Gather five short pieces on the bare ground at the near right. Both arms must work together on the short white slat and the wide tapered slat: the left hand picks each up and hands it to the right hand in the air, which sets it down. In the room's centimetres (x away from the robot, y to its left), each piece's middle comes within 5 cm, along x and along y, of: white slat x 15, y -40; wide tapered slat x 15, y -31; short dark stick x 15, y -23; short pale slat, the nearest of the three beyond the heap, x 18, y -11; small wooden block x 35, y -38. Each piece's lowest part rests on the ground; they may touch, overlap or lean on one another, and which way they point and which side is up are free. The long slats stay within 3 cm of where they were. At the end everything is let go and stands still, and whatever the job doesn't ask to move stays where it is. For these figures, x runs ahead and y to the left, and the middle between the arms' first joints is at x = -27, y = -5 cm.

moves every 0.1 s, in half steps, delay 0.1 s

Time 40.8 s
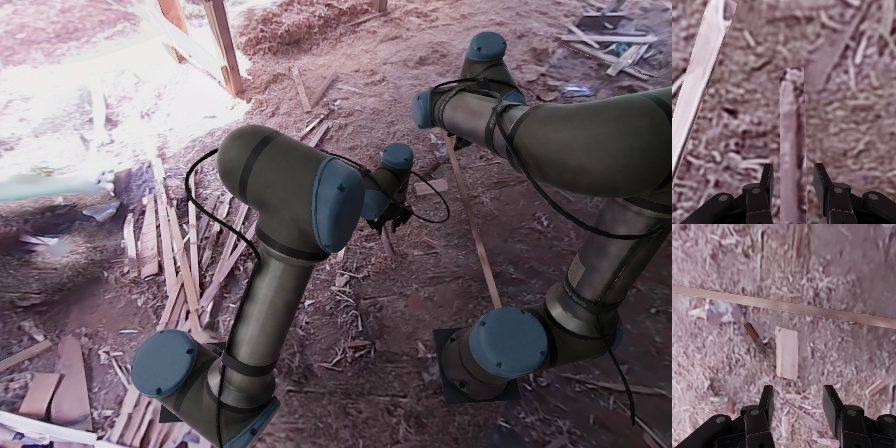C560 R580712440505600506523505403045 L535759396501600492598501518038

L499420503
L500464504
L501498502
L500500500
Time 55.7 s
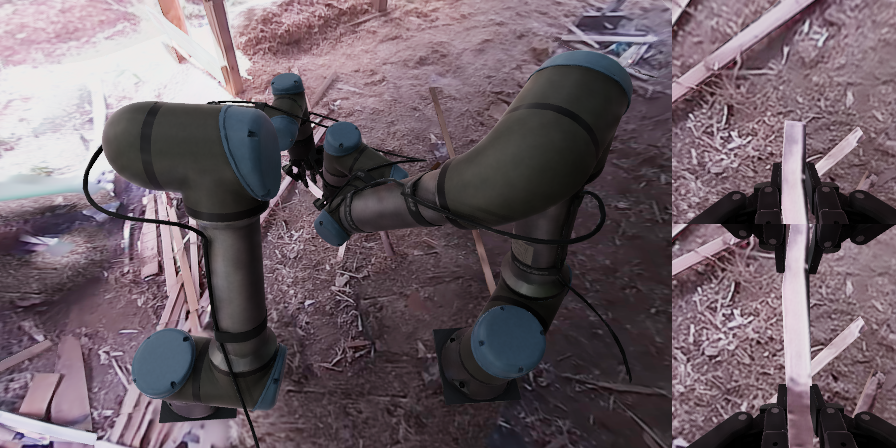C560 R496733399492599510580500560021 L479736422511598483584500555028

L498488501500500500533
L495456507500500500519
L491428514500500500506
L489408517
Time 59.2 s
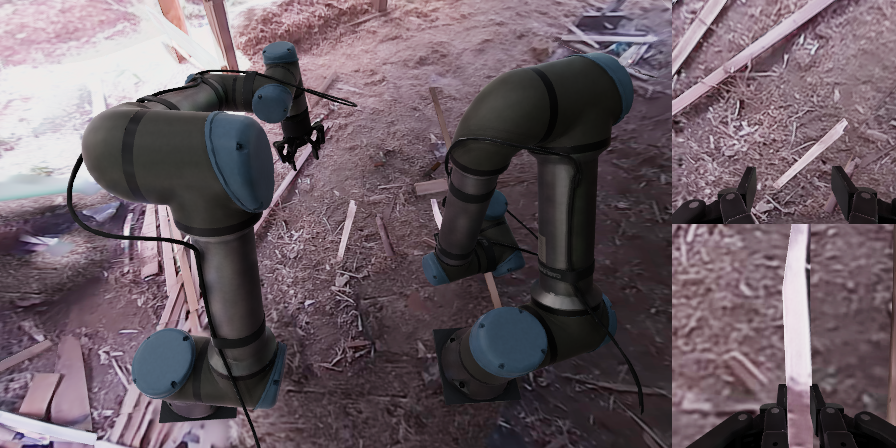C560 R582768390496598521598500517021 L477717425511598483584500555067

R499502503500500500540
R498492501500500500540
R500484500500500500540
R500454500500500500534
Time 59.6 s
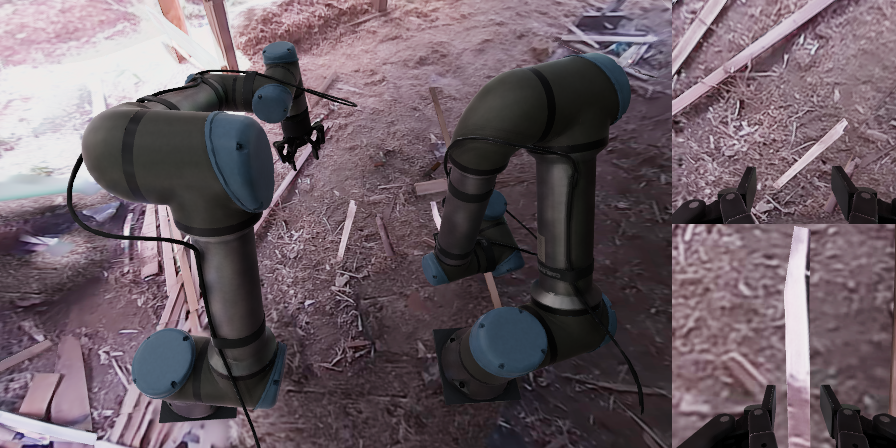C560 R582768390496598521599500517047 L477717425511598483584500555067

R500430500500500500522
R499398503502500499511
R499386503
R499422503
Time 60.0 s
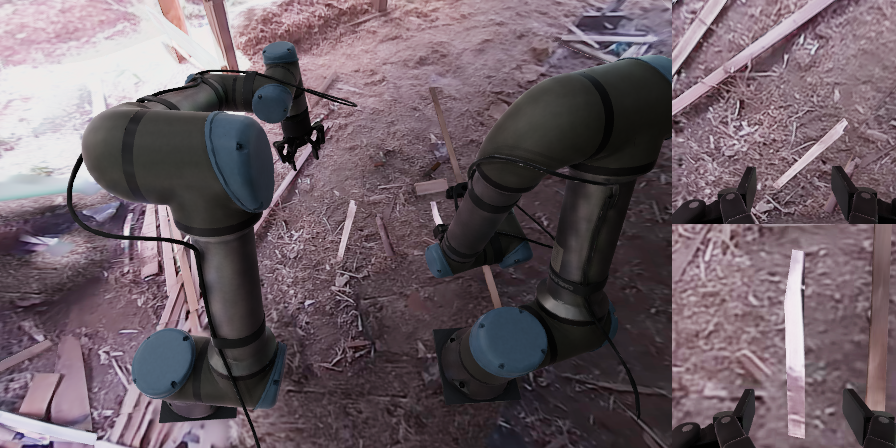C560 R582754390497598521599500517075 L477717425511598483584500555067

R498466501
hold
hold
hold
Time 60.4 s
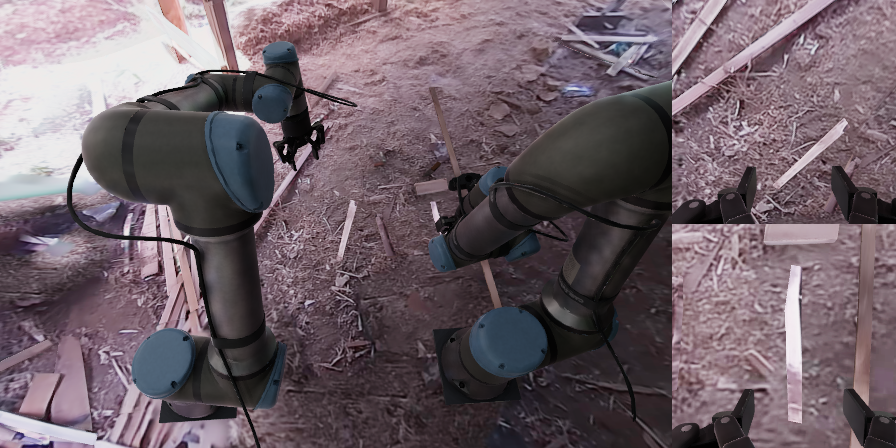C560 R582747390497598521599500517076 L477717425511598483584500555067

hold
L488504504
L453516514503502501500
L402534526501506502500
L348552530501508502500
L306566528498510501500
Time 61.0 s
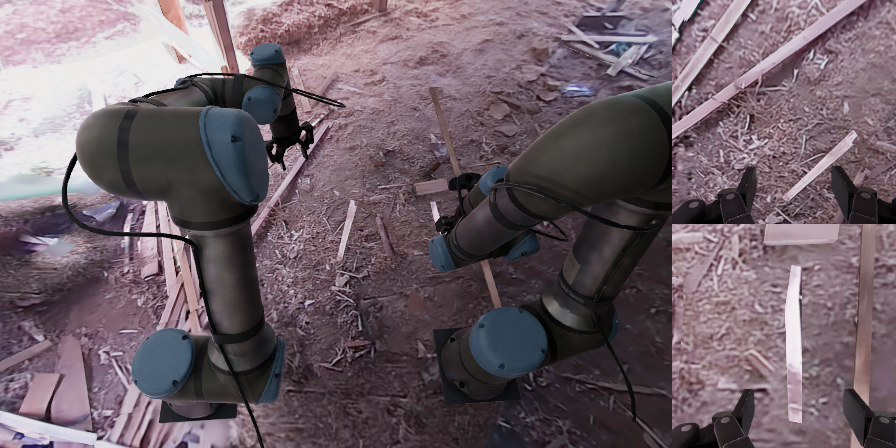C560 R582747390497598521599500517076 L465721428510598484585500553067

L271574515498512501500
L249582495496514502500
L236586470496516502500
L234586446496516500500
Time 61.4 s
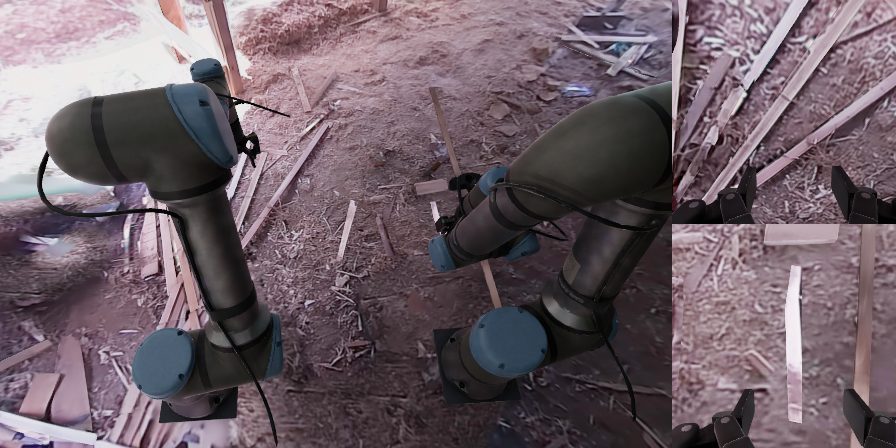C560 R582747390497598521599500517076 L423734430507598483589501546067

L243584421492516498500
L262578401491514496500
L291572390491514496500
L325562390493512495500
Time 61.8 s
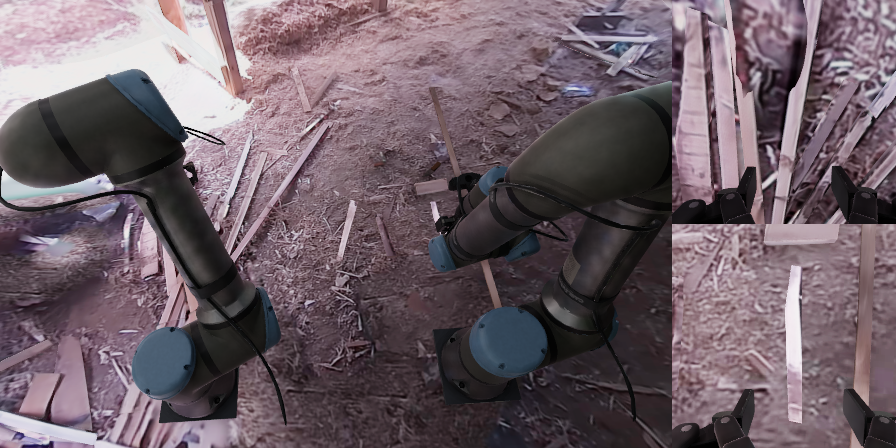C560 R582747390497598521599500517076 L377748416507597478593502537067

L363550399494510494500
L401538417494508494500
L441524446498506496500
L476514477
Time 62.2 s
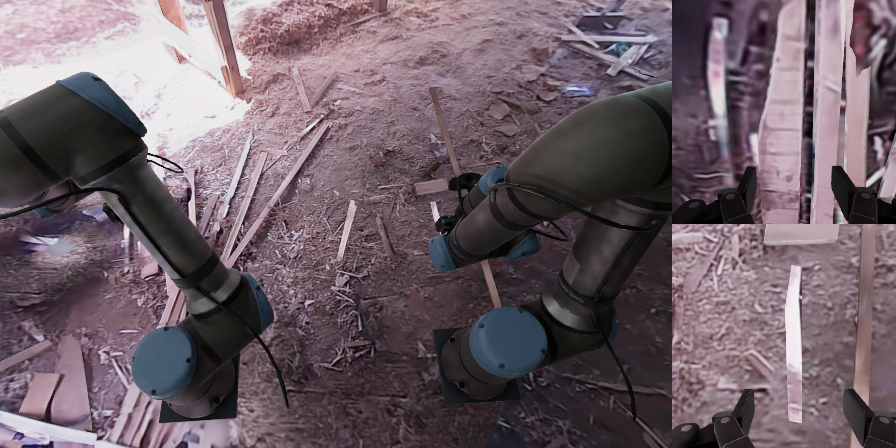C560 R582747390497598521599500517076 L352756399508596474595500531067

L496506493
hold
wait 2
L502526499
L500570496
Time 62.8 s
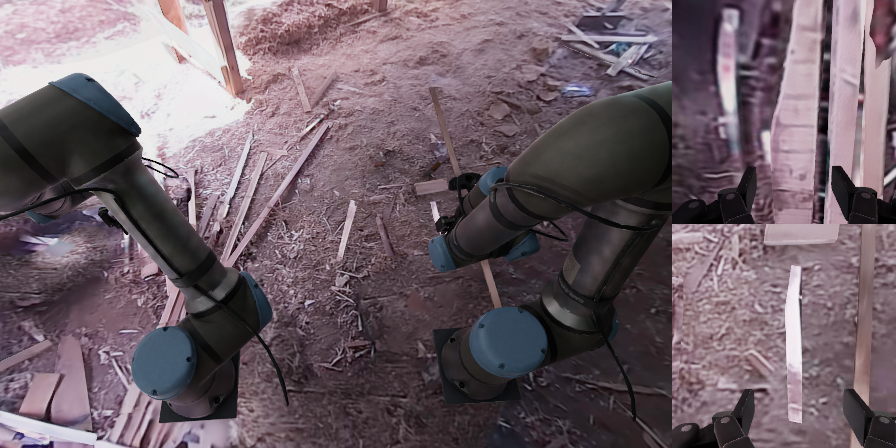C560 R582747390497598521599500517076 L350758397508596474595500530067

L501586493499498498500
L501556493
L501516497
hold
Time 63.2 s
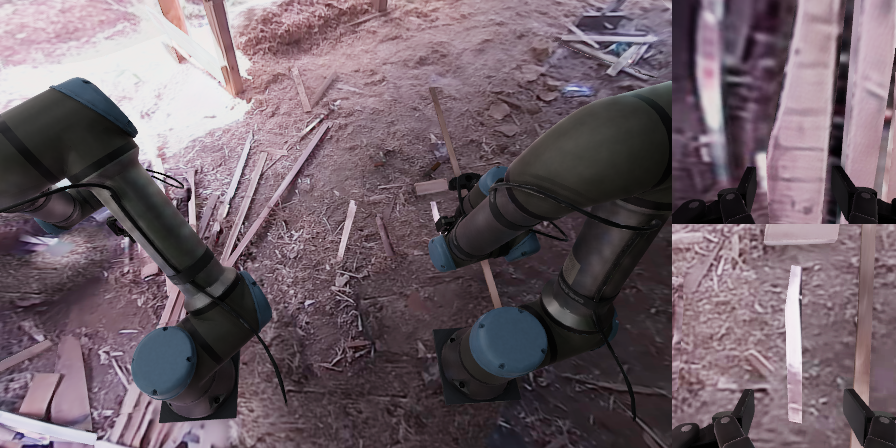C560 R582747390497598521599500517076 L351769396509596474595499531067

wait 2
L500502500
L500504500
L500506500
L502508499
L500506500
L500506500
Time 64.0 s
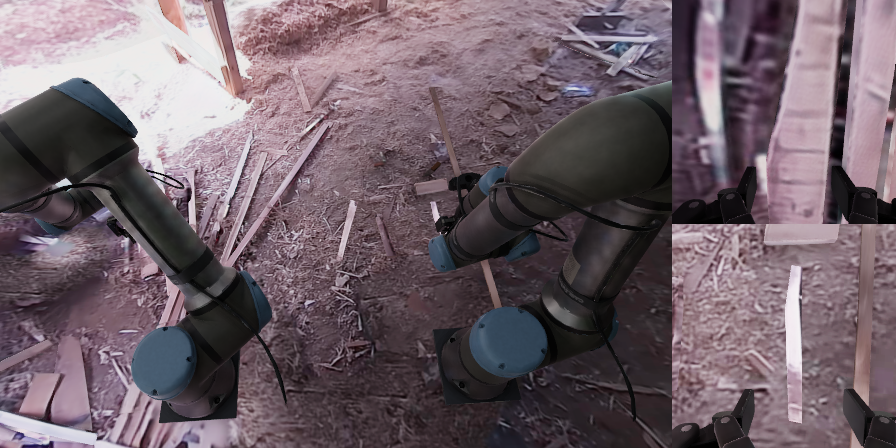C560 R582747390497598521599500517076 L350770396509596474595499531067

L500506500
L500508500
L500508500
L500508500
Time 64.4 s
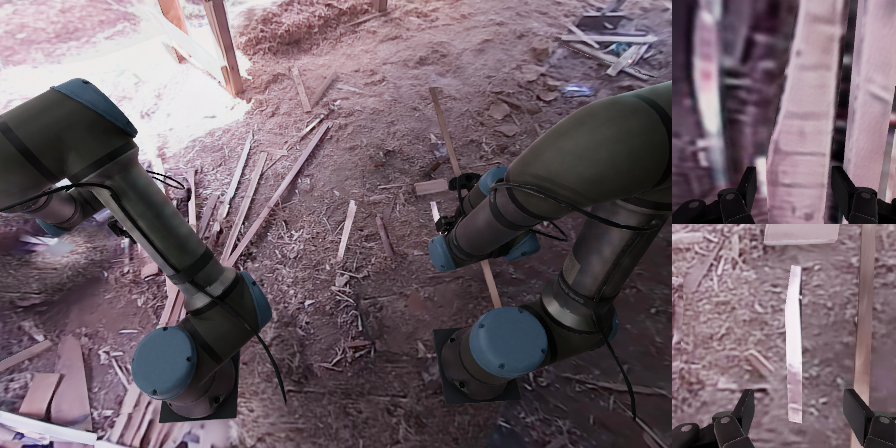C560 R582747390497598521599500517076 L350771396509596474595499531067

L500504500
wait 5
L502498499
L502492499
L502494499498500501460
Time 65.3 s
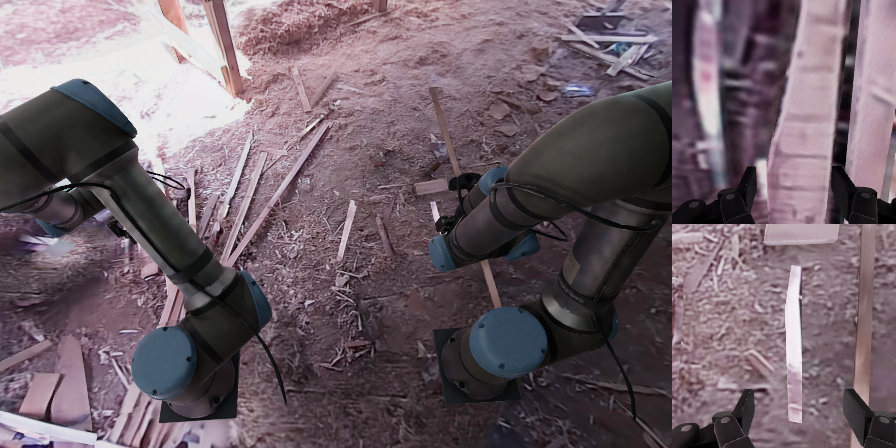C560 R582747390497598521599500517076 L350771396509596474595499531067

L501494502500500500460
L500498500501500502460
L498498501500500500460
L498498501501500502460
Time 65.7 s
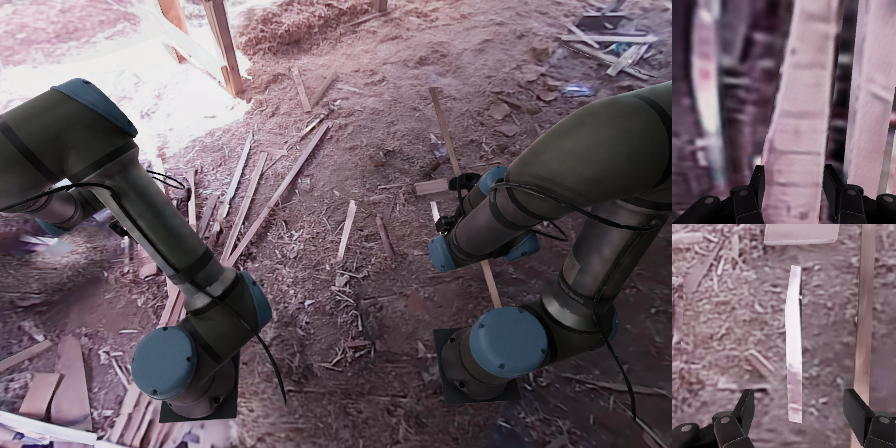C560 R582747390497598521599500517076 L351770396509596474595500531053

L498498501500500500460
hold
hold
hold
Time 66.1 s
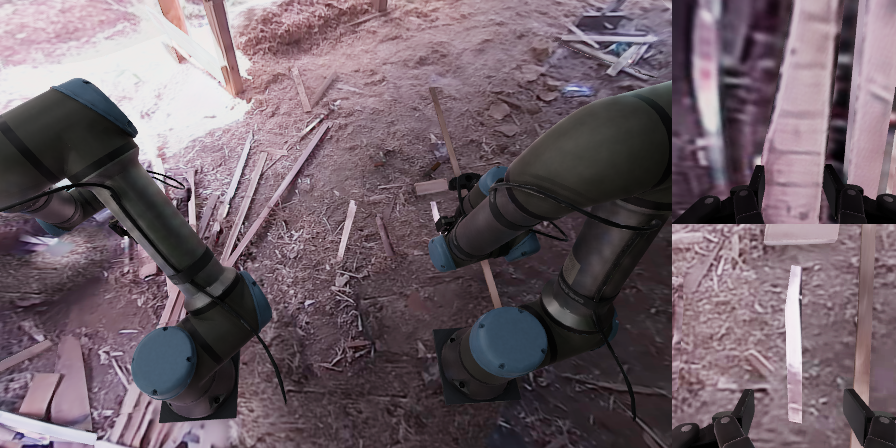C560 R582747390497598521599500517076 L351770396509596474595500531053

hold
L498486501
L500474500
L500440500
L500416500
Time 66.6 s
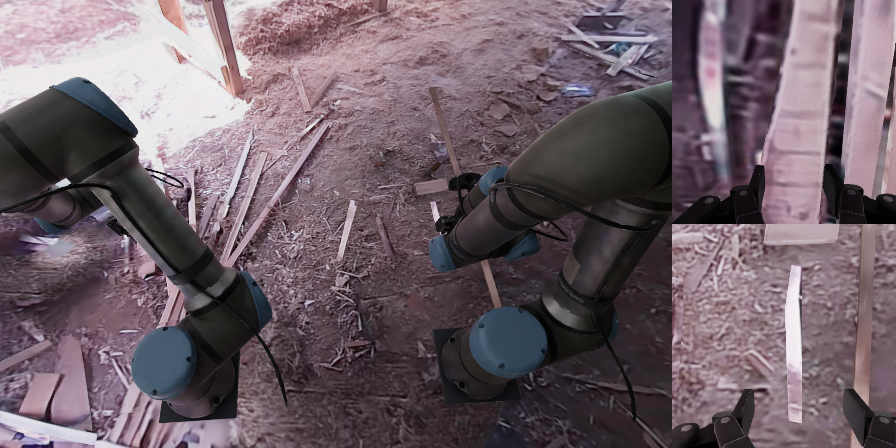C560 R582747390497598521599500517076 L351767396509596474595500531053

L500388500
L500382500
L498420501
L499468503
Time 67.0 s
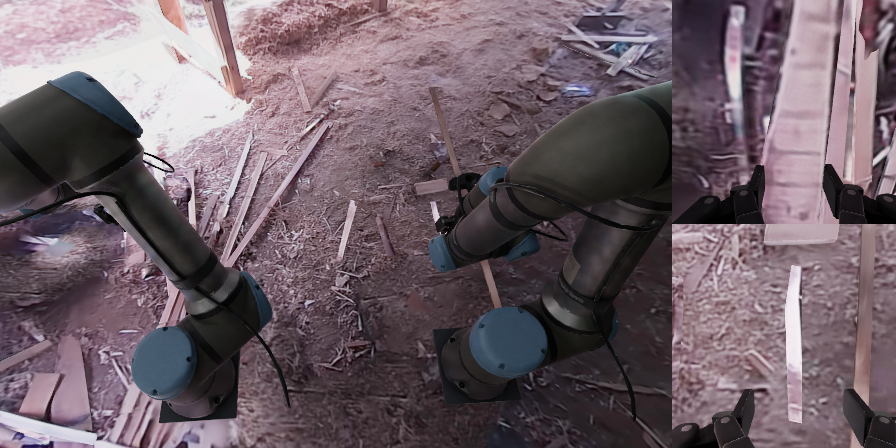C560 R582747390497598521599500517076 L351748396509596474595500531053

hold
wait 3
R483498511498498501500
R438490541498490501500
R369478573498480501500
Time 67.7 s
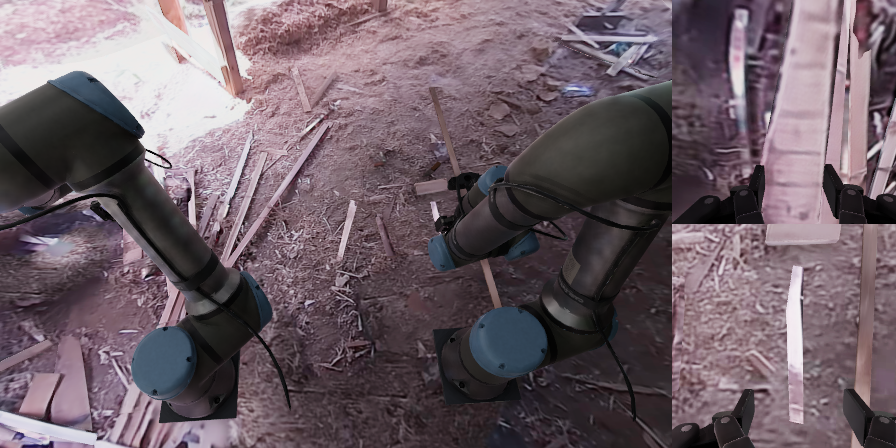C560 R580747391496598520598500518076 L350746396509596474595500531053

R301460590497472499500
R246444581497468499500
R213426553497464499500
R206418516497464499500
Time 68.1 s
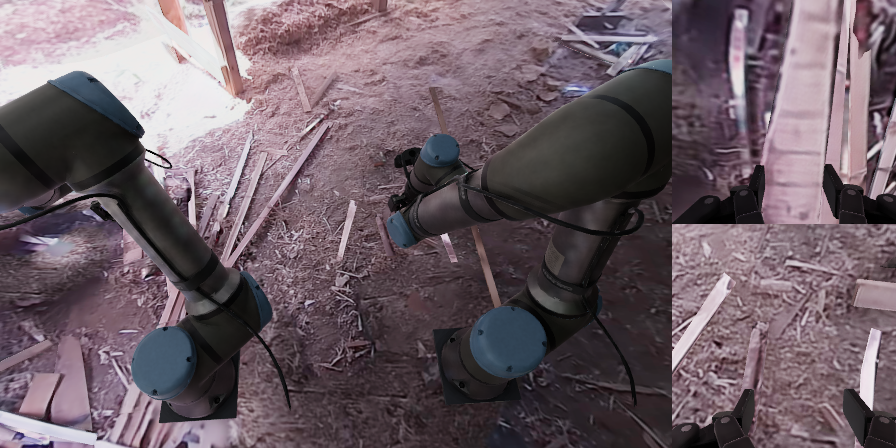C560 R542739406493598518594500535076 L351746396509596474595500531053

R231416482499468498500
R285426464499474498500
R364450467500484500500
R441476484500492500500
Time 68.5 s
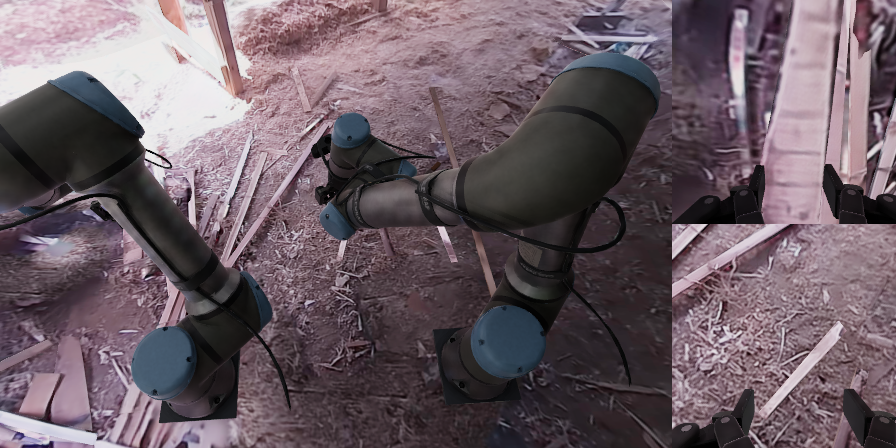C560 R496725403491598515585500553076 L351746396509596474595500531053

R486494496
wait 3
L508500507
L535498527501498502490
L575494555504496503490
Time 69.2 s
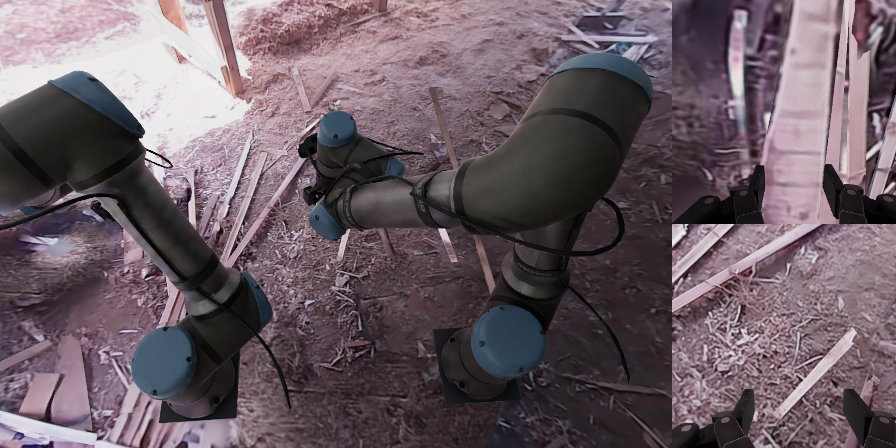C560 R492723402490598515584500554076 L352746397509596474595500531053

L619490581504492503490
L656486600504490503490
L693482605504486503490
L723484597505486502490
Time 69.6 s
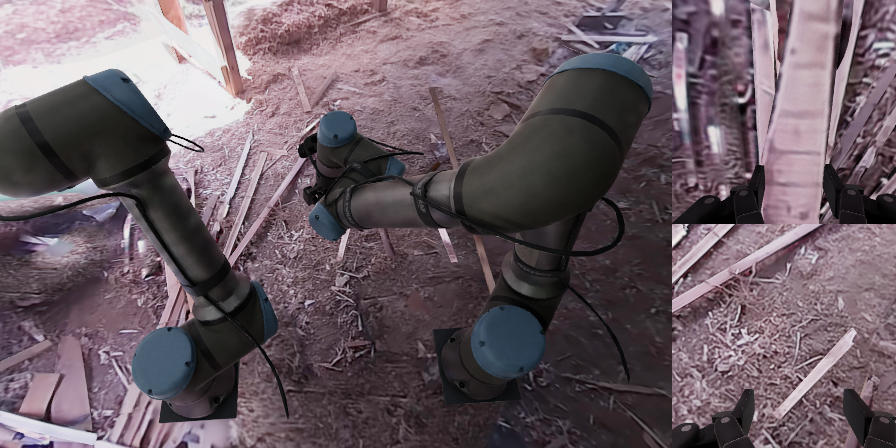C560 R492723402490598515584500554076 L374745412508597477593501536053

L749480581504484500490
L762476563502486499490
L768474541499484498490
L763474519499486498490
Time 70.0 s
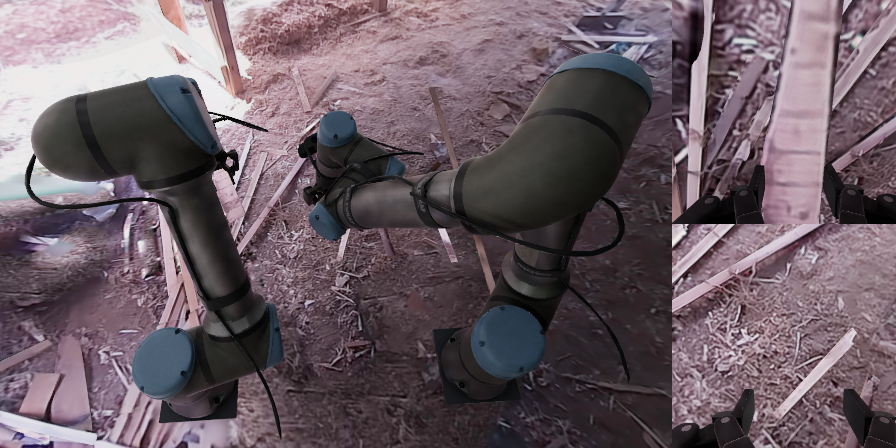C560 R492723402490598515584500554076 L420741426511597479589500545053

L748476496498486496490
L720478479496488497490
L684478471496490497490
L639482470497492499490
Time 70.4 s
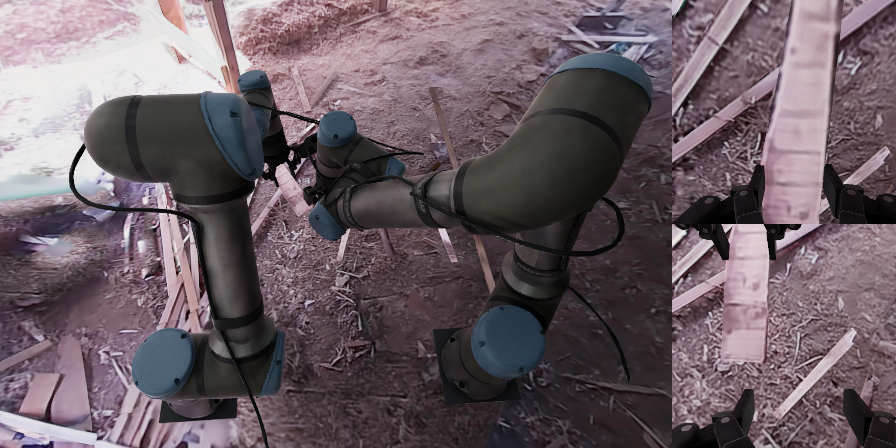C560 R492723402490598515584500554076 L464738425514597479585499553053

L584488479
L536492492
L506494499
L500496500
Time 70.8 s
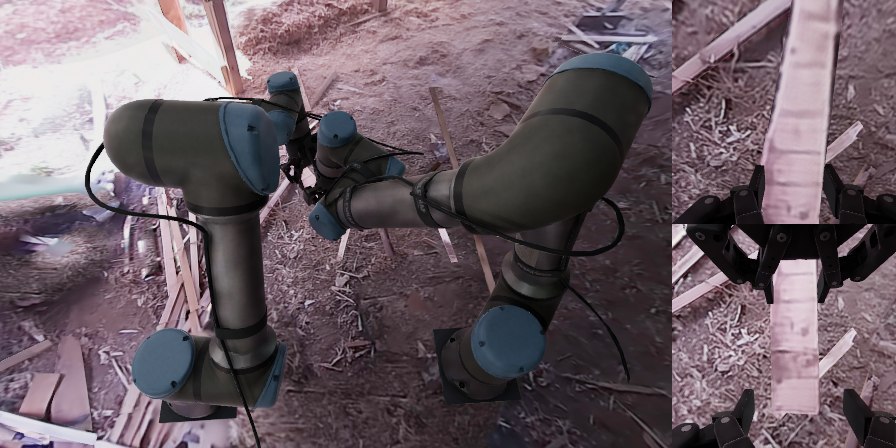C560 R492723402490598515584500554076 L479736422515596478584500555053

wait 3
R497526504
R492572511
R493594513
R499564507
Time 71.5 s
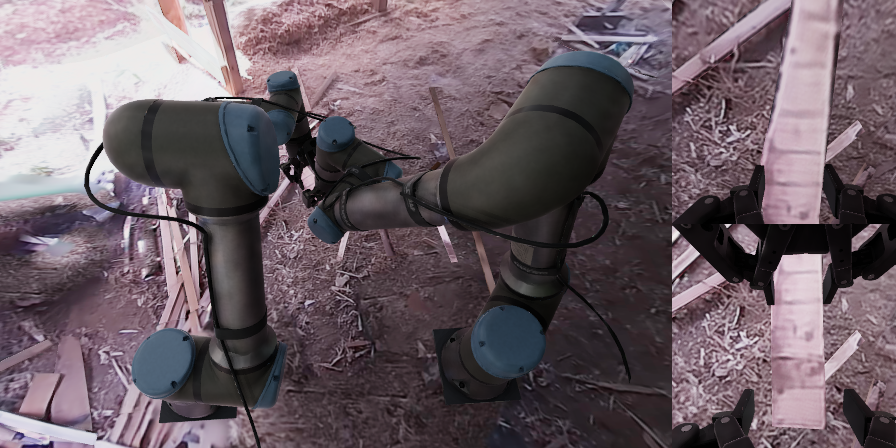C560 R491730403490598515584500555076 L479736422515596478584500555053

R503522501
R504504498
R504502498
hold
R502502499500500500460
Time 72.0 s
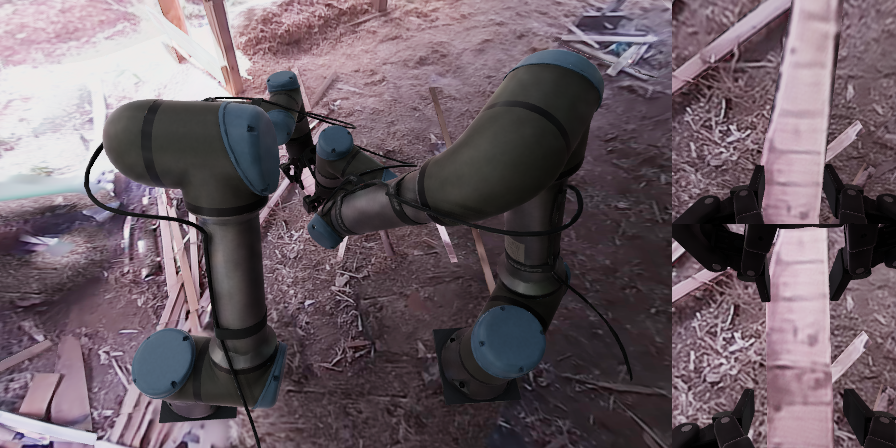C560 R491735404490598515584500555076 L479736422515596478584500555053

R502502499500500500460
R502502499500500500460
R502500499500500500460
R502500499498500501460
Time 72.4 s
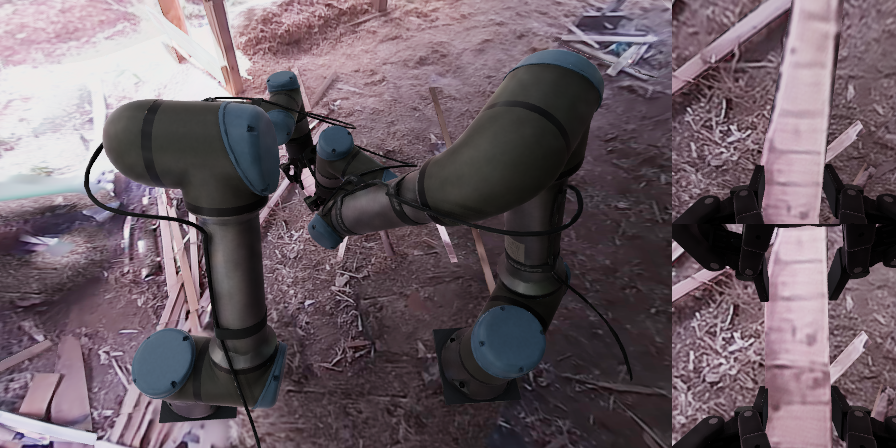C560 R491736404490598515584500555052 L479736422515596478584500555053

R500500500498500501460
R500502500498500501460
hold
hold
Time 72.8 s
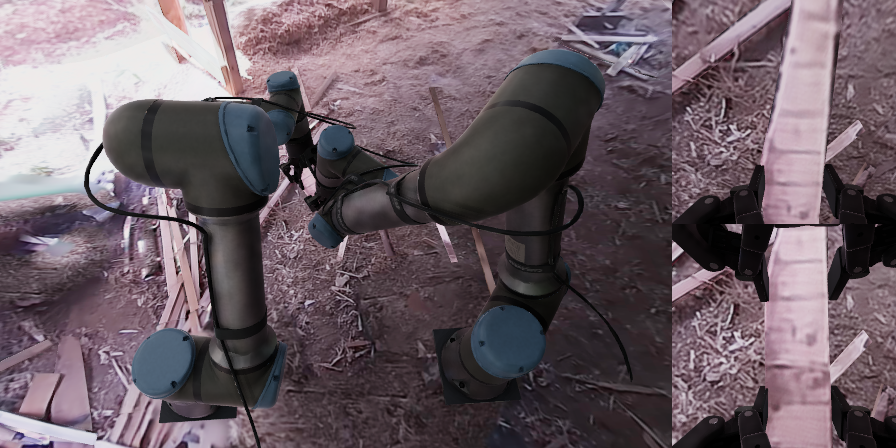C560 R491736404490598515584500555052 L479736422515596478584500555053

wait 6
L500500500498500501518
L500500500498500501518
L499494503500500500518
L498492501500500500512
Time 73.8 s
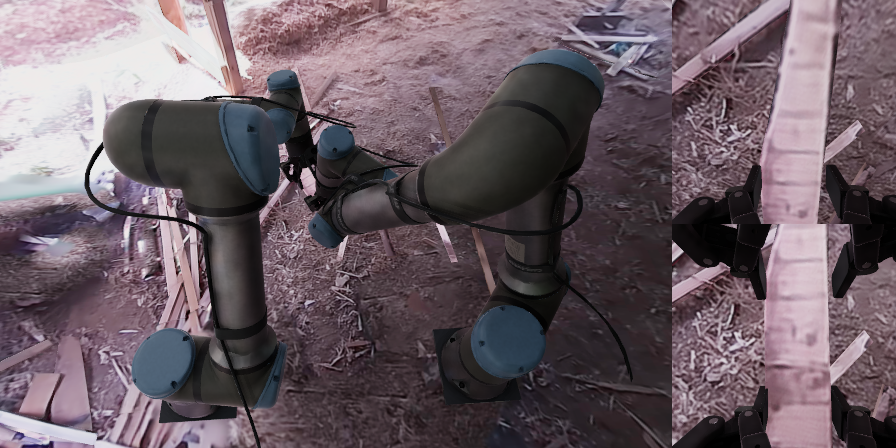C560 R491736404490598515584501555052 L479735422515596478584500555064

L493460508
L488430516
L485408522
L484410520
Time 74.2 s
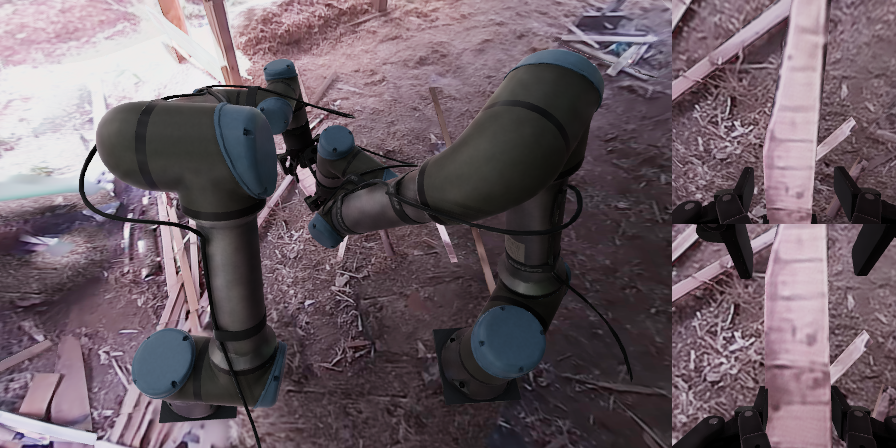C560 R491736404490598515584501555052 L478727424515596478584500555070

L489444513
L494478506
hold
hold
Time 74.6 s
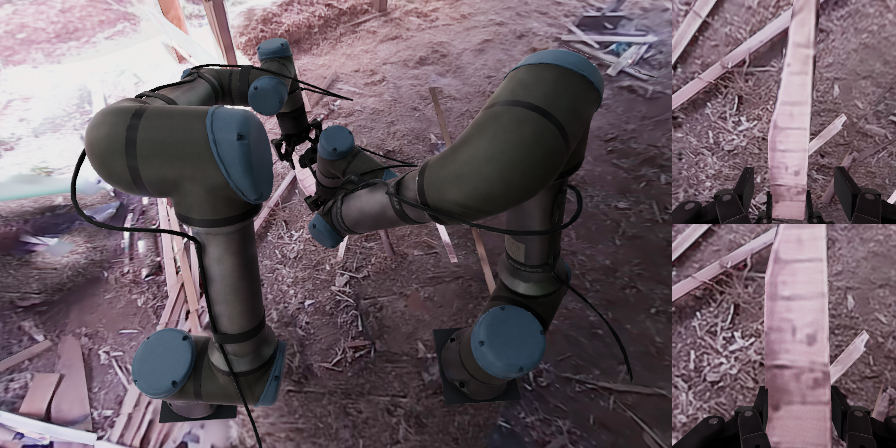C560 R491736404490598515584500555052 L476717426515596478584500555070

R509506500
R538526498502504499490
R576554493502512499490
R617576485500518500490
R647586473500522500490
R668584457500524500490
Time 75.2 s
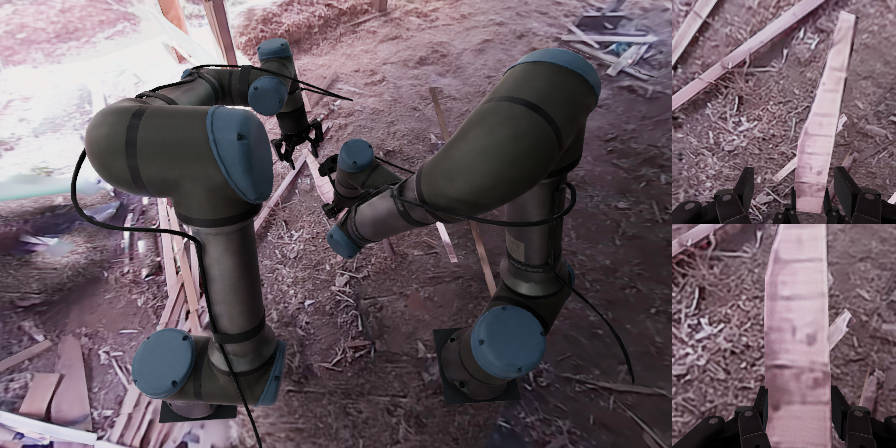C560 R506746402491598516588500548052 L476718426515596478584500555070

R680576441500528500490
R682560429500528500490
R673542420500528500490
R653524417503524501490
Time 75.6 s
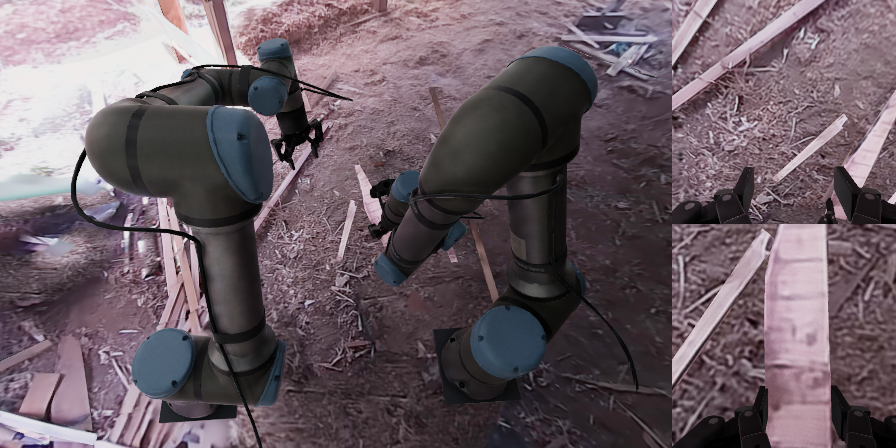C560 R538759391494598517594500533052 L476718426515596478584500555070

R626510423501522502490
R595500437500516500490
R558496460500510500490
R524498482
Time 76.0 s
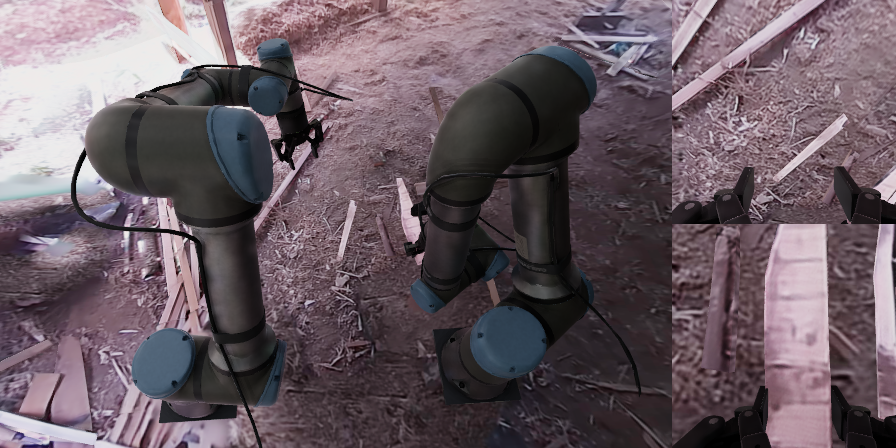C560 R560761378496598519598500521052 L476718426515596478584500555070

R507500496
hold
hold
hold
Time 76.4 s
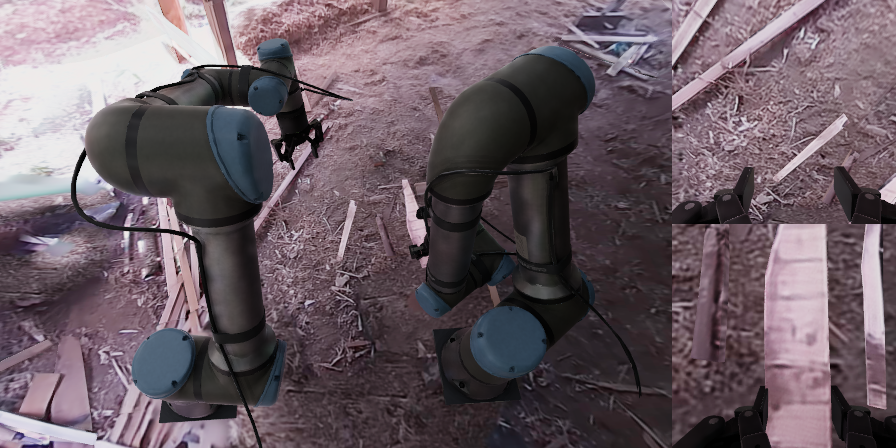C560 R562761376496598519598500520052 L476718426515596478584500555070

hold
R500508500
R500518500
R500524500
R500524500
R500524500
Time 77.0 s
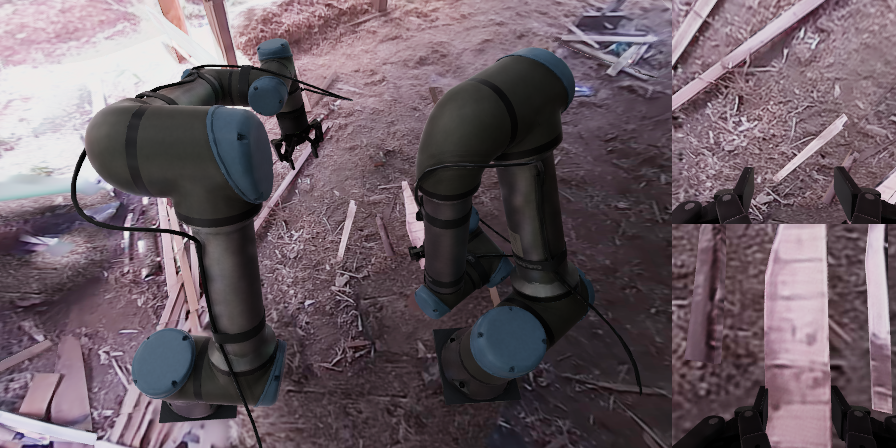C560 R562764377496598519598500520052 L476718426515596478584500555070

R500526500
R500520500
R500514500
R500506500500500500518
